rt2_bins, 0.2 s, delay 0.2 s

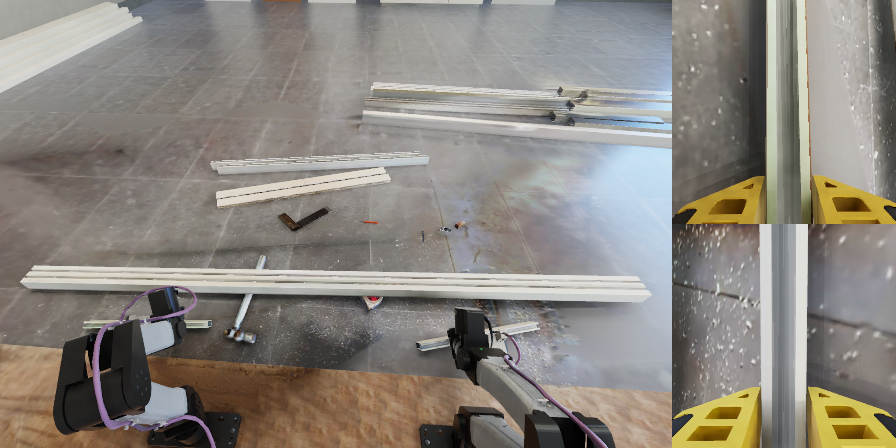R 238 -353 15, 54 -26 -80, -84 -19 -50, 18. L 243 485 14, 38 57 -73, 87 4 49, 18. Camera -123 -26 845, 69 4 -73, 5 -100 0

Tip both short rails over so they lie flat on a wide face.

0 126 127 127 129 124 127 255 125 128 125 128 125 129 255
